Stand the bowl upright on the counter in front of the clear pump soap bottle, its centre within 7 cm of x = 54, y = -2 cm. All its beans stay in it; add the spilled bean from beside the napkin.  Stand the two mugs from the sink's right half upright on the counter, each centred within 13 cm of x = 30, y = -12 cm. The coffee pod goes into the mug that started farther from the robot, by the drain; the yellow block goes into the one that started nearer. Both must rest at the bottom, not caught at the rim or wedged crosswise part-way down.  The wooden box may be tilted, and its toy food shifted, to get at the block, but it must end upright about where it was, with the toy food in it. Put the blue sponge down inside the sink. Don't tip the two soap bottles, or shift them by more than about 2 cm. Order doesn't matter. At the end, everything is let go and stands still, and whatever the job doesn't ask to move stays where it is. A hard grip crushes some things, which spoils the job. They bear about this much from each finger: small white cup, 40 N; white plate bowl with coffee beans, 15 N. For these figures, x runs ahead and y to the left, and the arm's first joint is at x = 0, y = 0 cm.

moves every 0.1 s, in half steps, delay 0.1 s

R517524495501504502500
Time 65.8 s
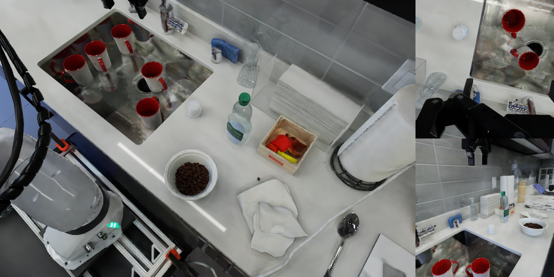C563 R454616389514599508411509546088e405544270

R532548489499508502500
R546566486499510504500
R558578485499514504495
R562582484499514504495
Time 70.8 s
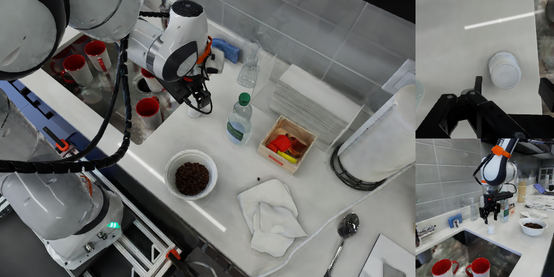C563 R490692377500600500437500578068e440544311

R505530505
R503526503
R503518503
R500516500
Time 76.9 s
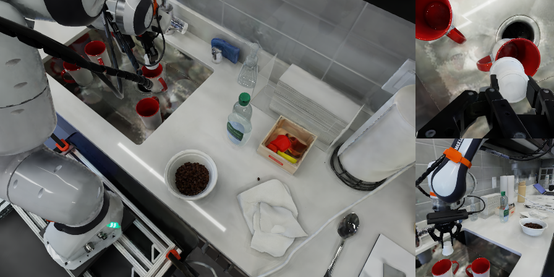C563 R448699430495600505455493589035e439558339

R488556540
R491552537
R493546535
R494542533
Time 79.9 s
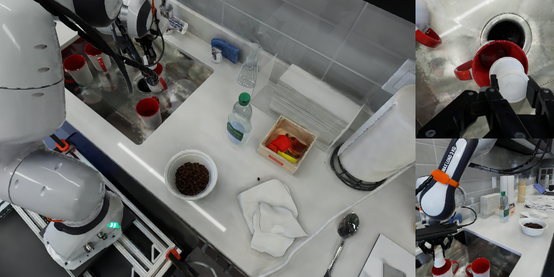C563 R445710439495600504455494589035e440568349

R498500494
hold
hold
hold
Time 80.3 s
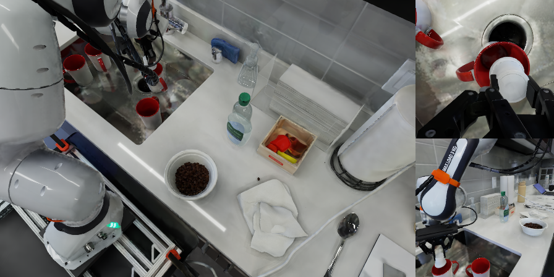C563 R444710438495600504455494589035e440567349

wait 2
R502520508
R503542512
R504562515
R503578518
R502582524
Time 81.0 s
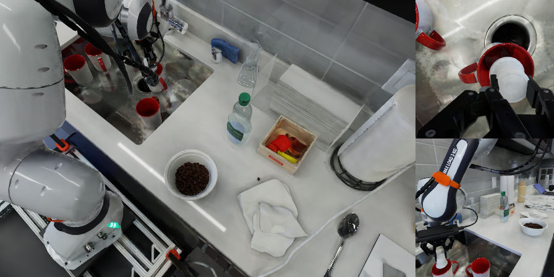C563 R445713437495600503456495590035e440569350

R501580529
R501572529
R501564529
R503554528
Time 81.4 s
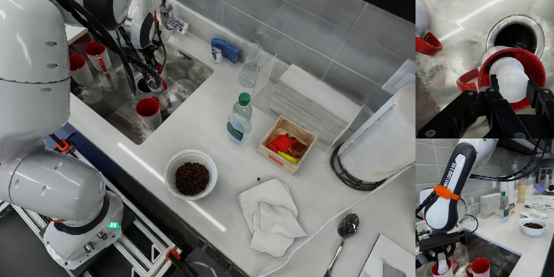C563 R445722437495600502456496590035e441574354

R503546526
R502542524
R501540520
R501536520
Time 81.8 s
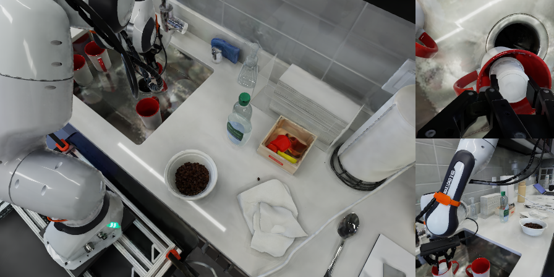C563 R445725437495600502456495590035e441577355

R500534516
R501534512
R501530512
R501528512
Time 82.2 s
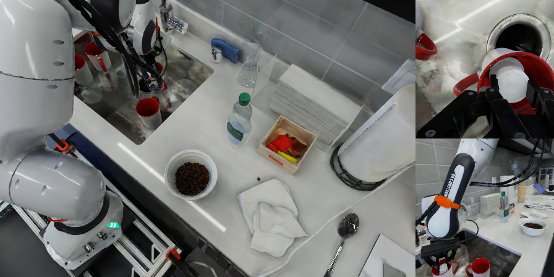C563 R445727437495600503456495589035e442578356

R501524512
R501522512504500499514
R501522512504500499507
R501520512504500499507
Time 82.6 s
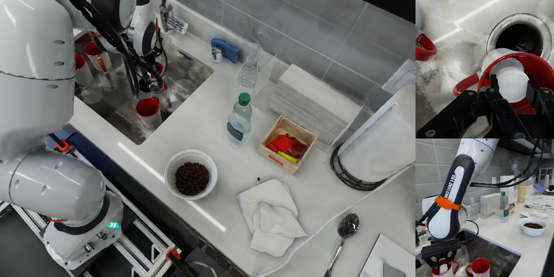C563 R445728437495600503456495589040e442579357

R501520510
R500516508
R502510508
R502502508
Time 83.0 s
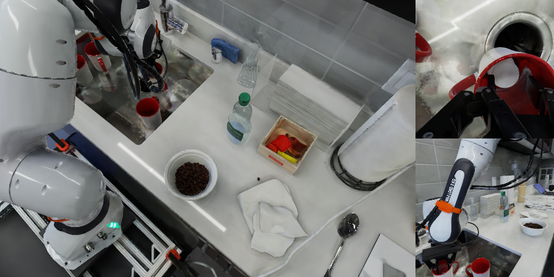C563 R445731437495600504456494589041e442580358

R502498506
R501496504
hold
hold
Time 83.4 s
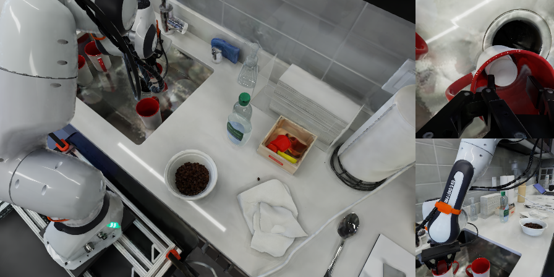C563 R445731439495600505456494589041e442581358

R499498496
R499498496
R499498496
R499498496
R497498497
R499498496
R499498496
R499498496
R499498496
R499498496
R499498496
R499498496
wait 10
R498480494500500500494
R498462486500500500494
R498436486500500500495
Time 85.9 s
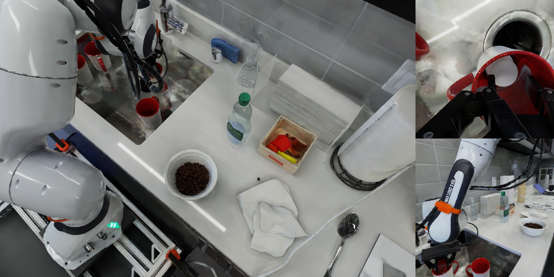C563 R445729438495600505456494589035e441579357

R498414486
R505386474498490501500
R510366458498480501500
R520360435498470501500
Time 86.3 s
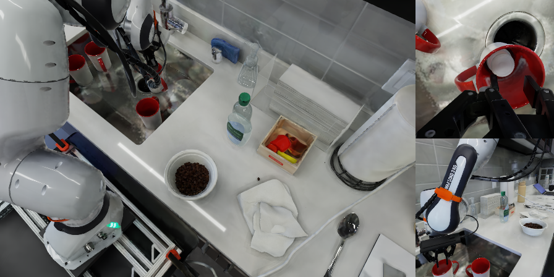C563 R445716436497600504453495588035e440570350

R532360417500464500500
R541372396500462500500
R543384383500462500500
R539410384501466502500
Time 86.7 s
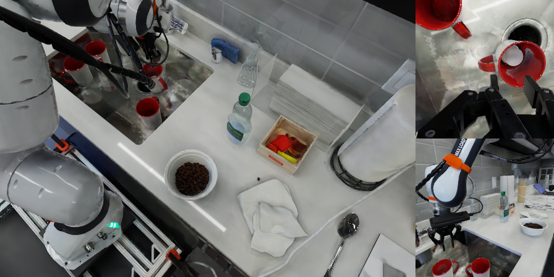C563 R451697425498600502439497579035e439556336

R533430392501470502500
R528446402502472501500
R517462431502478501500
R518470435502480501500
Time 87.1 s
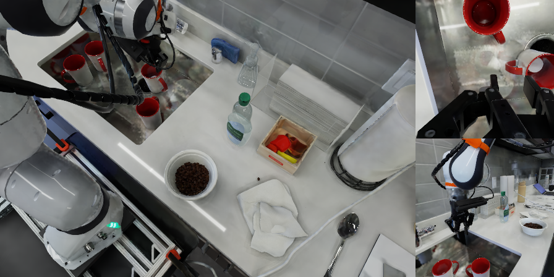C563 R457688409498600500430499571035e436548322

R522472434503480503500
R530472426503478503500
R526476441505482503500
R527476439504482501500
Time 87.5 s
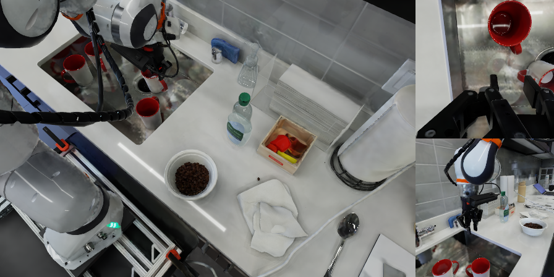C563 R461686398498600499424499565035e433544315

R528478435504482501500
R534480427504480501500
R531482444504484501500
R536482441506484498495
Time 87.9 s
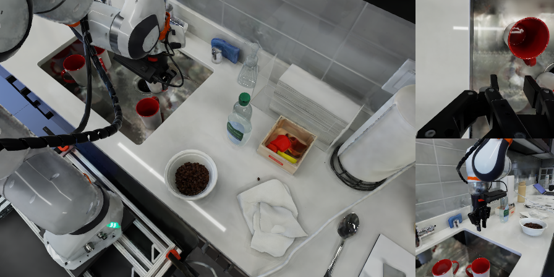C563 R464685387498600498420499559035e430542308

R537482438506482498495
R544482430506482498500
R537484447508486500500
R539484446508484500500
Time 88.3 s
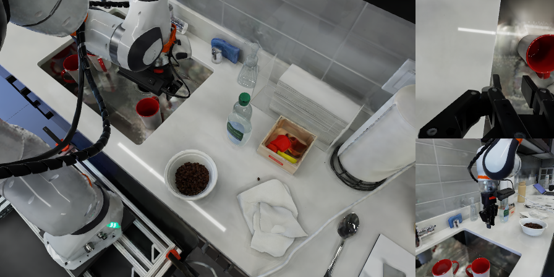C563 R469684376498600497416500554030e427540301

R543484443508482498500
R549484435508480498500
R543484451508484498500
R549482450507482496500
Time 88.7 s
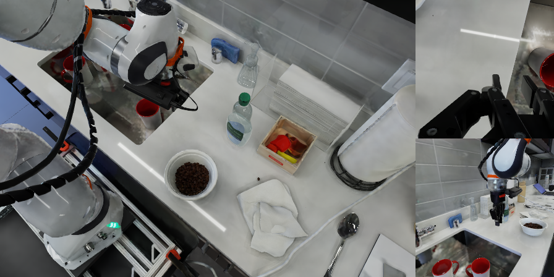C563 R473684365498600497413499548030e425540296

R552482445507480496500
R559484435507478494500
R553484449505482495500
R558484445505474495500
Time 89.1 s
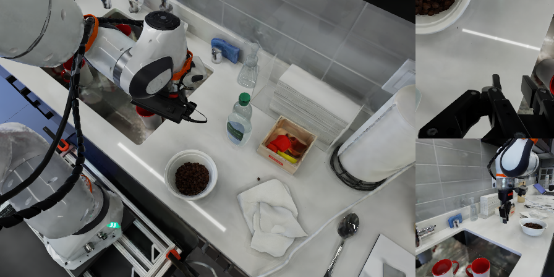C563 R478683355497600498409499542030e422539291

R562484444505466495500
R559484449505466495500
R566486443505460497500
R570486438505452497500
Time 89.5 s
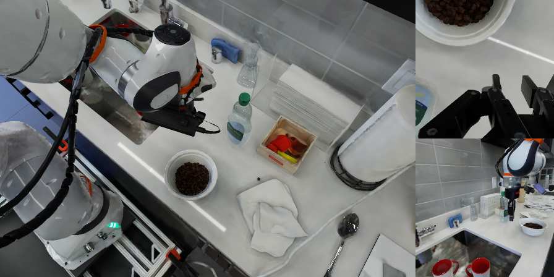C563 R484683346498600498404499529030e422539287

R558486455505460497500
R564486452505458495500
R570486450503452495500
R582488443503446495500
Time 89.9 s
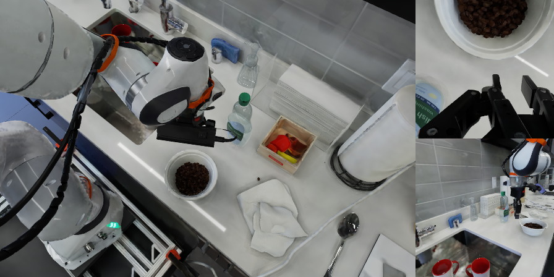C563 R490682338498600499400498509030e422540285

R593490438503444495500
R581490456503458495500
R589496460503458495500
R597502462501452496500
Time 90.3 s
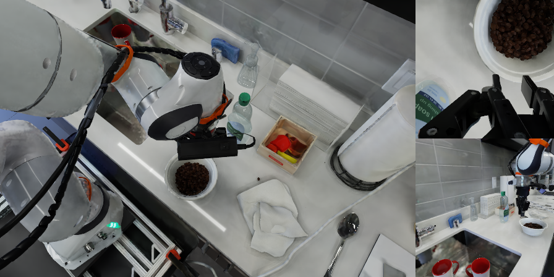C563 R497682330498600500401498487030e424540283

R589504470501462496500
R601514469498468494500
R612522470498474494500
R618526471498476494500
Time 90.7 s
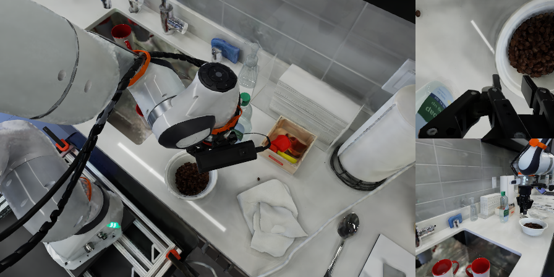C563 R505683325498600500404498471030e428540285

R628534474498484494500
R632540481500490494500
R633542485498492494500
R615538490498494494500
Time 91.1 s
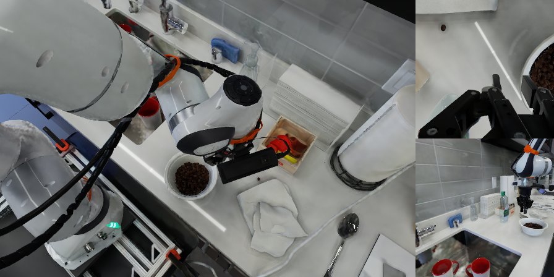C563 R516687321497600501406498467030e437541292

R608538494498494494500
R598534497498494494500
R594530496498494494500
R588526495498496494500
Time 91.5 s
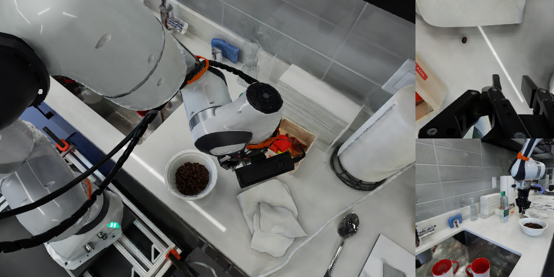C563 R525691320497600500406497466030e446543299

R580524497500496494500
R572522499500496494500
R566520501500496494500
R563518502500496494500
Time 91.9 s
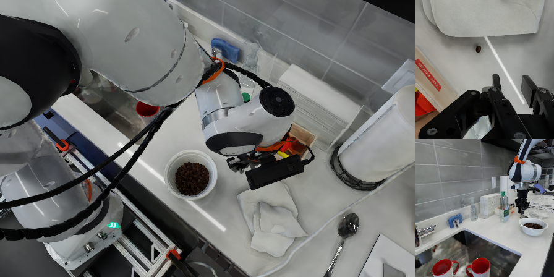C563 R530693320497600500406497466030e451545303

R561516502500496494500
R559516503500494494500
R554514502500494494500
R548512502502496493500
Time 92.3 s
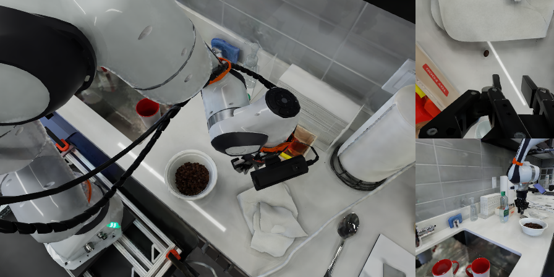C563 R533694320497600499406497466030e453547304

R544510503502496493500
R542508503502496493500
R540508504502496493500
R540508504502496493500
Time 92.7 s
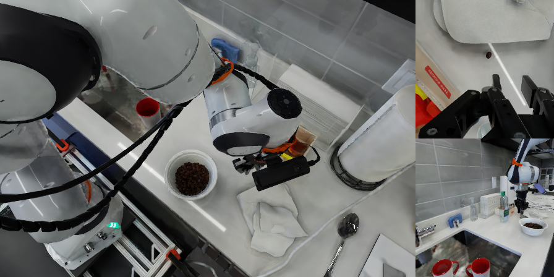C563 R534694320497600500406497466030e454547305

R535508501500496494500
R525508500
R513506501
R502502501
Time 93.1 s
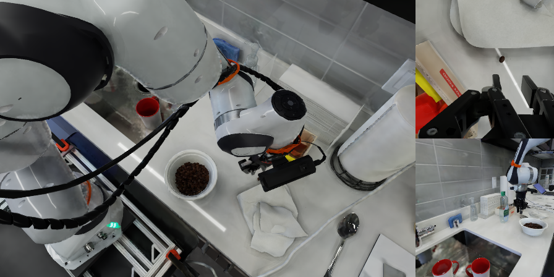C563 R538696320500600500407500464030e456548306

hold
R496496501
R496494501
R496494501
R496494501
R496494501
R496494501
R496494501
R496496501
R496496499
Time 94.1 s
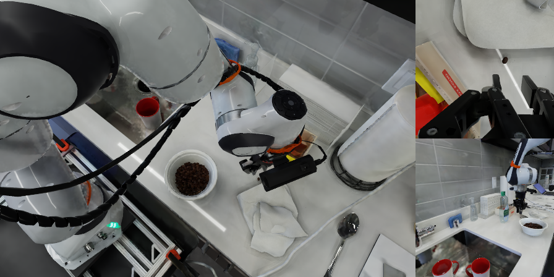C563 R539696320500600500407500464030e457549307

R496498499
R494500500
R493500498
R493500498
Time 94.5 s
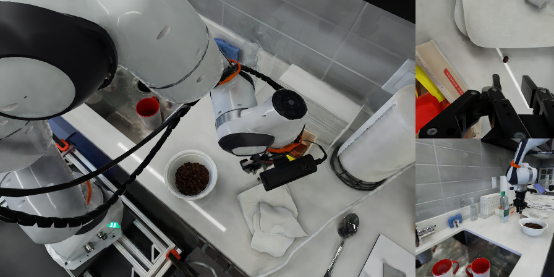C563 R539695320500600500407500464030e456549306

hold
hold
hold
hold
